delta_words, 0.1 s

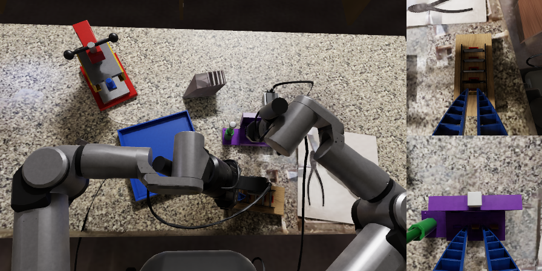R 221 803 302, 0 95 30, 100 1 -2, 23. L 156 790 123, 56 82 -8, -14 1 -99, 13. Camera 848, 5 94 35, 100 -6 0

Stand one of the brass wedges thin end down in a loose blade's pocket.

R down 5 away 1 tipaway 0 open 1 L down 3 tipaway 0 close 5
